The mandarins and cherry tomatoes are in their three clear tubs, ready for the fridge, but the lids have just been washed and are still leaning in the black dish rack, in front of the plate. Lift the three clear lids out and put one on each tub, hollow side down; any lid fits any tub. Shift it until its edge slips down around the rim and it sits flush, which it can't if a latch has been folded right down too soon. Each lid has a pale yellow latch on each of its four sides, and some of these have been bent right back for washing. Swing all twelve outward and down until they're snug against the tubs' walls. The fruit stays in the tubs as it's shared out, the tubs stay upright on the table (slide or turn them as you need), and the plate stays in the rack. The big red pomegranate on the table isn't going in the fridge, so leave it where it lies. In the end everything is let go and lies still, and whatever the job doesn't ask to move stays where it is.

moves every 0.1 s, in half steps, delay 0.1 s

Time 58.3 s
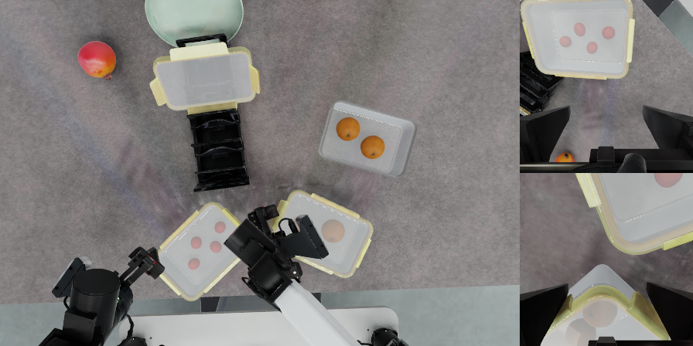C592 R509706211514599507462499592092 L439673201506597522430520432092

R527512501
R518506502
R517502503
R517500503
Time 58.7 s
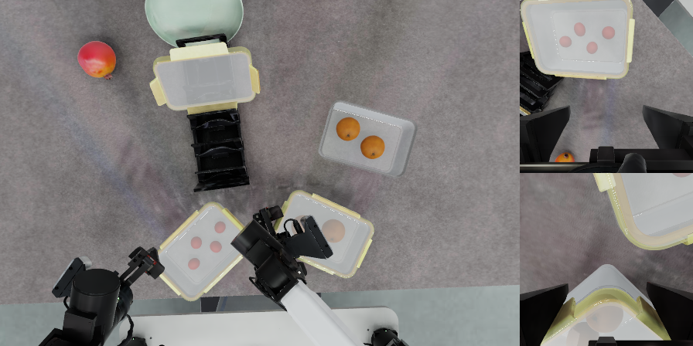C592 R510708210513599508462498592092 L439673201506597522430520432092

R517500503
R517500503
R515500504
R514500503
R511500502
R508500502
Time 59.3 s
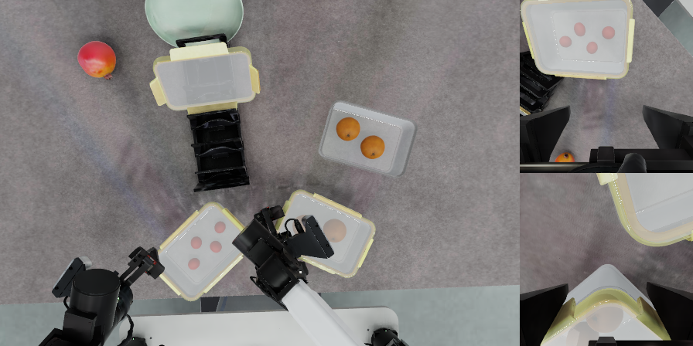C592 R511708210513599508461498592092 L439673201506597522430520432092

R508500502
R508500502
R508500502
R508500502
R508500502
R506500501
hold
